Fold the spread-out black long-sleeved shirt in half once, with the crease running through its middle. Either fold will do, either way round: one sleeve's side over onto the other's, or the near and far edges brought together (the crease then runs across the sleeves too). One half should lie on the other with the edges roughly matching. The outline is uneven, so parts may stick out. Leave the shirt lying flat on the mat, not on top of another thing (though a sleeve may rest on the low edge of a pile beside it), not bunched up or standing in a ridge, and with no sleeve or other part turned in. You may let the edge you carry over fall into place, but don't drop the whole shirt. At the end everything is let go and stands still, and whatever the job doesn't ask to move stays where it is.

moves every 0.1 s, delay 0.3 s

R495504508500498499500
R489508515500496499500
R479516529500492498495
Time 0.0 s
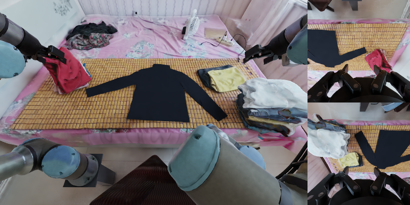C553 R609590376500588547400498502088 L388589376501588547400500501088

R474520536500490498495
R467526546500487496491
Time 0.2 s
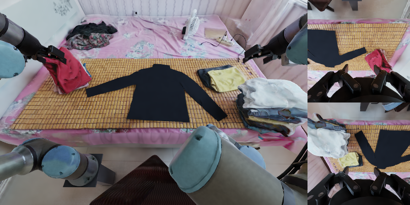C553 R608591378500588547400499501088 L388589376501588547400500501088

R464528549500485496495
R462530551500483495492
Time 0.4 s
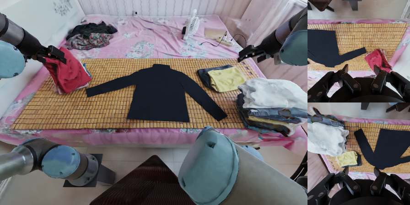C553 R604594383498588547400500496085 L388589376501588547400500501088

R462530551500482495495
R463530551500481494492
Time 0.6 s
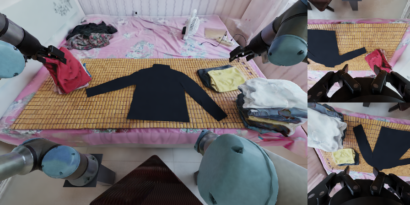C553 R598598392496588547401503487081 L388589376501588547400500501088

R463529552500480494495
R463529551500480494491
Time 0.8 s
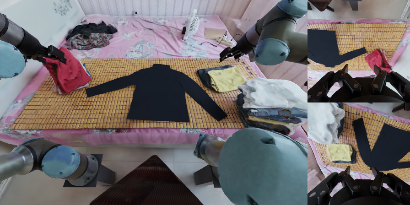C553 R591604401494588547403506476076 L388589376501588547400500501088

R462529551500479494495
R463530551500479494491
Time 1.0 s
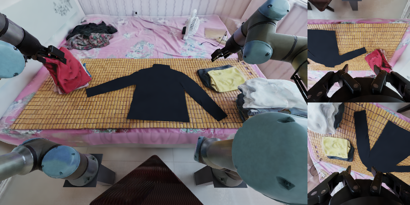C553 R584609411492589546407509465072 L388589376501588547400500501088

R463530551500479494500
R464531551500480494492
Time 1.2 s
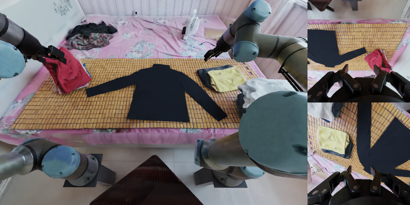C553 R577615420489589544413513453067 L388589376501588547400500501088

R463531551500480494500
R464532551500480494492
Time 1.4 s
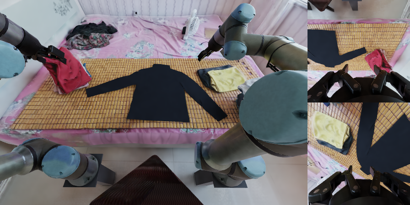C553 R571620429487589543420516442063 L388589376501588547400500501088

R463533550500481494495
R464533550501482494492
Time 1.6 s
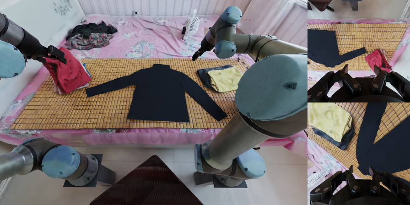C553 R564626439485590541429519432059 L388589376501588547400500501088

R464534550501482495495
R465535549500483495492
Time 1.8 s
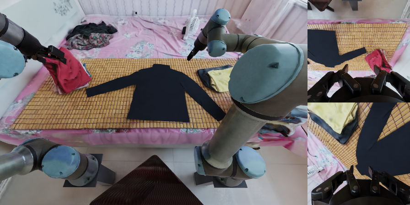C553 R557632448483591539439521424055 L388589376501588547400500501088

R464536549500484496495
R464537548500486496500
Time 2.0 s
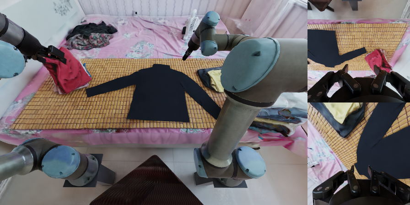C553 R551638457482591537449524417050 L388589376501588547400500501088

R465538548500487496500
R466539546500489497500
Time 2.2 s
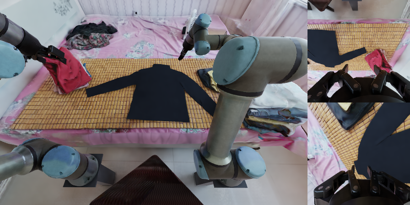C553 R544644466481592536459526412046 L388589376501588547400500501088

R467541546500490497500
R468544544500493498500
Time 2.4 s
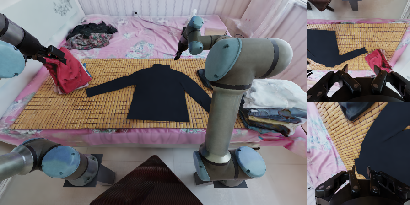C553 R540649473480592534466526410044 L388589376501588547400500501088

R468546544499494498500
R473543536499497499500
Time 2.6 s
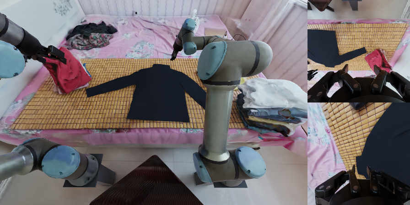C553 R532658484480592533475527407044 L388589376501588547400500501088

R477540531
R484533520
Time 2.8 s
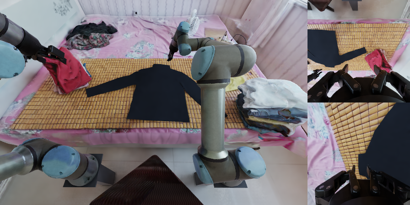C553 R526665492480593532479528406044 L388589376501588547400500501088

R489528516
R494520508
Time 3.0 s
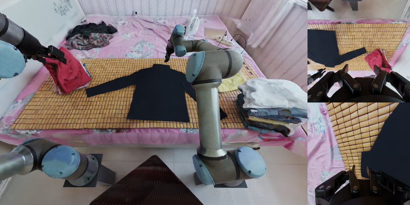C553 R522671498479593531481527406044 L388589376501588547400500501088

R495514506
R497507502
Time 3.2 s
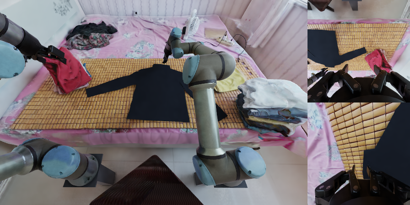C553 R518679503480593531481527406044 L388589376501588547400500501088

R498503501
hold
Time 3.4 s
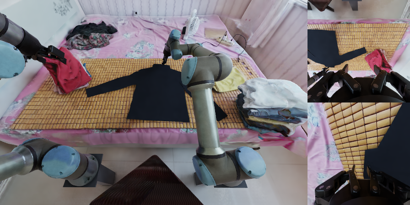C553 R518682504480593531481527406044 L388589376501588547400500501088

hold
R499502500
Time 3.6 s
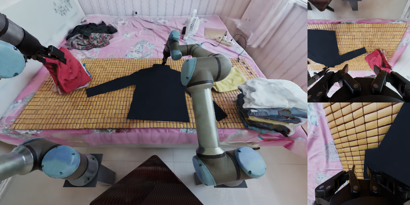C553 R517683505480593531481527406044 L388589376501588547400500501088

R499502499
R498503499
R498503498
R498502499
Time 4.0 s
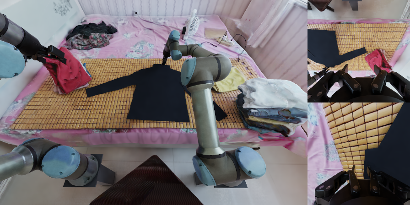C553 R517684505480593531481527406044 L388589376501588547400500501088

R499502498
R499501499
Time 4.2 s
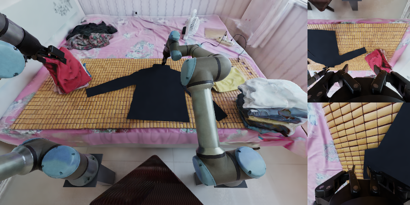C553 R517684505480593531481527406044 L388589376501588547400500501088

R498502498
R498501499
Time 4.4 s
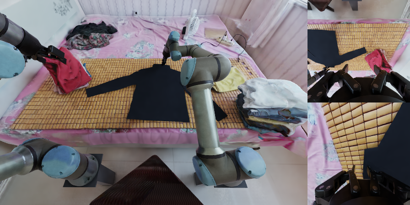C553 R516684504480593531481527406044 L388589376501588547400500501088

R498502499
R499501499
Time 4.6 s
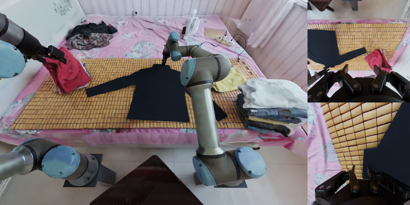C553 R516685504480593531481527406044 L388589376501588547400500501088

R498502499
R499503499
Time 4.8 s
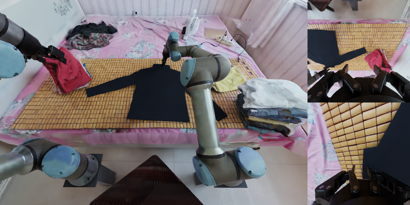C553 R516685504480593531481527406044 L388589376501588547400500501088

R499502500
R500503500
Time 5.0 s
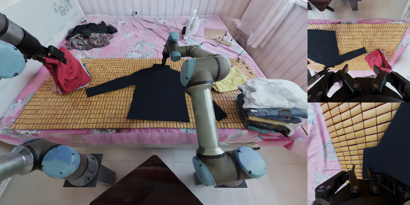C553 R516685504480593531481527406044 L388589376501588547400500501088

R500504499
R500504499
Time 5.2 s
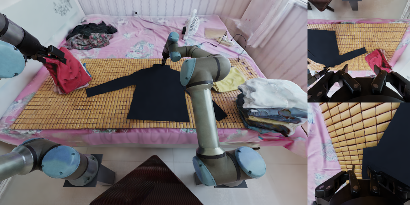C553 R515686504480593531481527406044 L388589376501588547400500501088

R500500500
R500500500
hold
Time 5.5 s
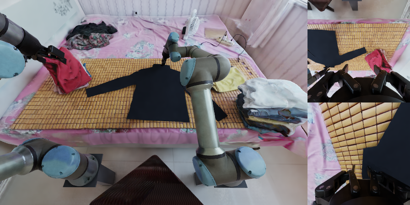C553 R515686504480593531481527406044 L388589376501588547400500501088

hold
hold
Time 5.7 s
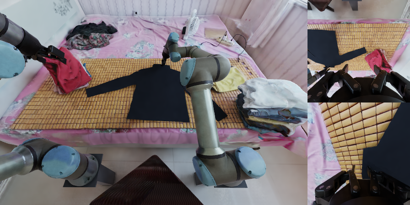C553 R515686504480593531481527406044 L388589376501588547400500501088

R500501500500500500460
R500501500500500500460
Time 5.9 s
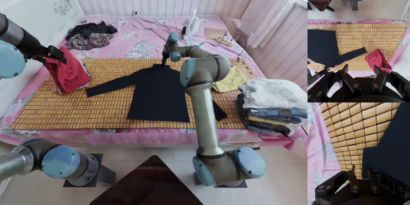C553 R515686504480593531481527406044 L388589376501588547400500501088

R500500500500500500460
R501501500500500500473
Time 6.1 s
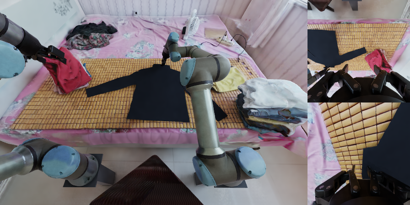C553 R515686504480593531481527406044 L388589376501588547400500501088

R501500500500500500489
R501500500500500500492
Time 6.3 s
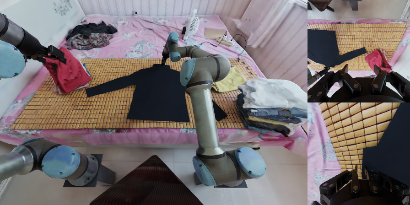C553 R515686504480593531482527406019 L388589376501588547400500501088

R500500500500500500492
R500500500500500500492
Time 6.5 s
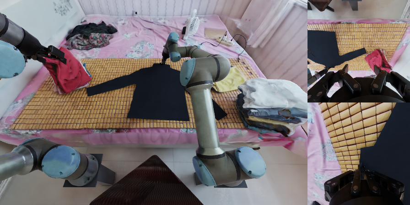C553 R515686504480593531482527406009 L388589376501588547400500501088

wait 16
R500492500502500500492
R500485499504500499492
R500469497508500498492
R498458496511500498492
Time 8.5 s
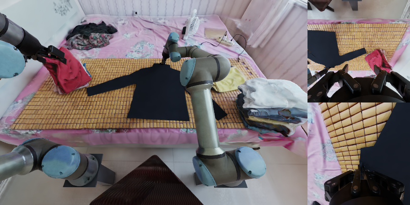C553 R515686504480593531481527406009 L388589376501588547400500501088

R497443490514500498492
R496435486515500497492
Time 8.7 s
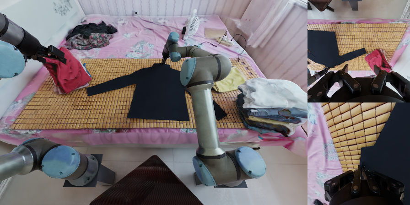C553 R516683503480592534482530406009 L388589376501588547400500501088

R496431478515500497492
R495433475514500497492
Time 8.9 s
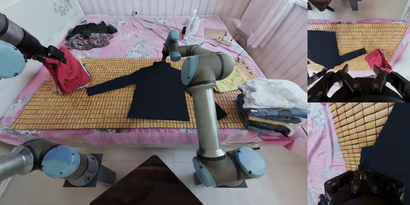C553 R515675502481590540482537409009 L388589376501588547400500501088

R494436469513500498492
R492437466513500498492
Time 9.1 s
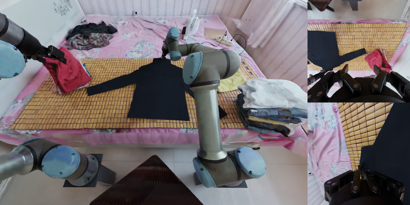C553 R515664499483586548483546413009 L388589376501588547400500501088

R492441459512500498492
R491444456511500498492
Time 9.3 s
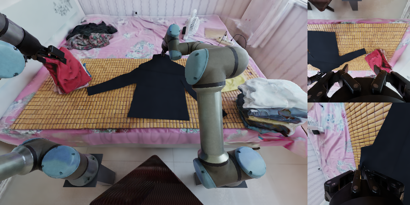C553 R514652494485582556484553417009 L388589376501588547400500501088

R490449451509500498492
R490452449509500499492
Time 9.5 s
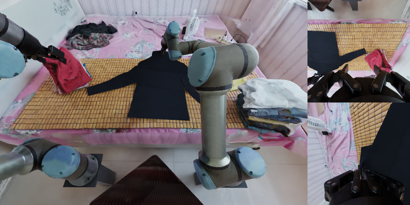C553 R512641488486577562484560422009 L388589376501588547400500501088

R489457445508500499492
R489461443508500499492
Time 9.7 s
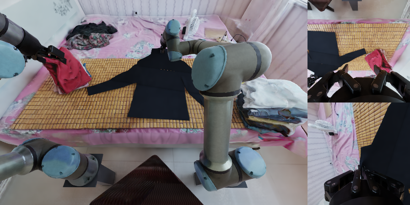C553 R511634482487574566485564425009 L388589376501588547400500501088

R488467440507500499492
R488471438507500499492
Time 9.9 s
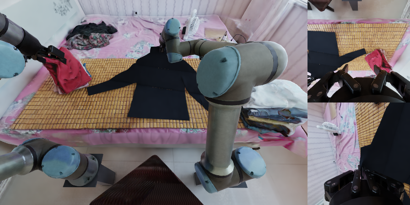C553 R509624470487570571486569429009 L388589376501588547400500501088

R487477435506500499492
R487481434506500499492
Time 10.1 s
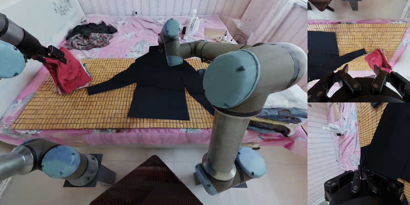C553 R507617459488567574487572432009 L388589376501588547400500501088

R487488433505500499492
R487493433505500499492
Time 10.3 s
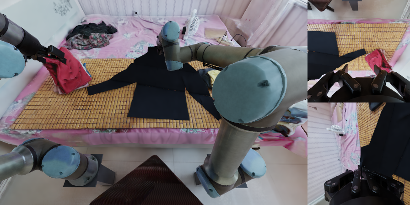C553 R505613451488564576487575435009 L388589376501588547400500501088

R487501432504500499492
R487506433504500500492
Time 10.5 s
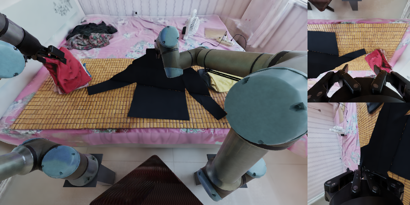C553 R502610436489561578488577438009 L388589376501588547400500501088

R488513434504500500492
R488517435504500500492
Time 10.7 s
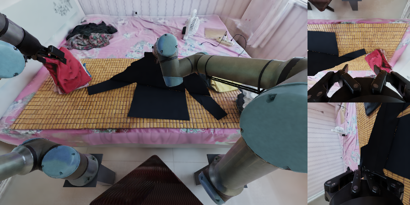C553 R500609423489559580489579440009 L388589376501588547400500501088

R488524437504500500492
R488528439503500500492
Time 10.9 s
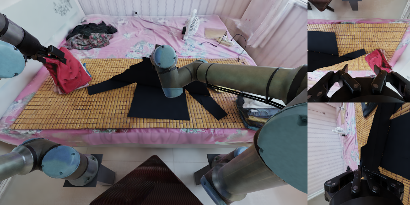C553 R498610414489558581489580441009 L388589376501588547400500501088

R489534443503500500492
R489538445
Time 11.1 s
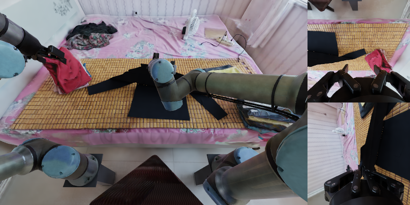C553 R495615399489555583489582444009 L388589376501588547400500501088

R490544449502500499492
R491548451
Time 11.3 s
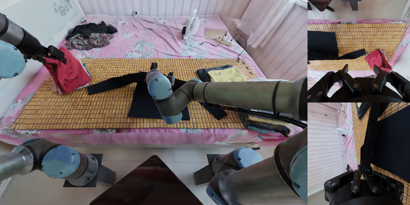C553 R493620388489553584489583446009 L388589376501588547400500501088

R492553457502500499492
R492555460502500500492
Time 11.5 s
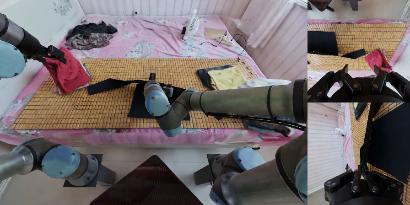C553 R491627378490552585489584447009 L388589376501588547400500501088

R493559466
R494561469502500500492
